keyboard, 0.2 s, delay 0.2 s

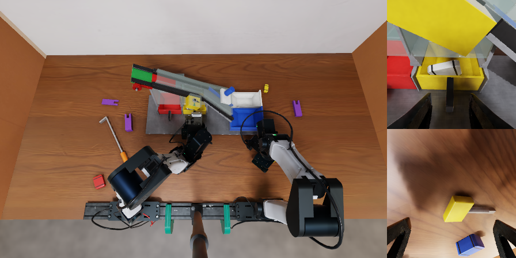R 317 852 161, 37 93 -1, 67 -25 70, 88. L -2 813 323, 1 38 93, 100 0 -1, 40. Camera 891, -1 95 32, 100 1 0

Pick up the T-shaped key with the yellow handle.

R> a1 r1 k3 q8 l1 L> x1
